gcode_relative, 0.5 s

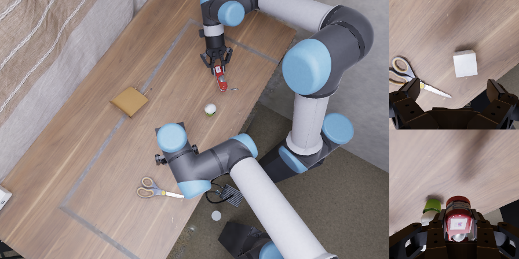R 491 -291 127, -42 41 -81, -71 -71 0, 29. L 434 122 184, 0 0 -100, -71 -70 0, 85. Camera 288 256 1132, 15 -26 -95, -87 -50 0

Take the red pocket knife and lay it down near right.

T1 G91 G1 X-0.1 Y-0.2 Z-23.7 A0.0 B0.0 C0.0 S0.3
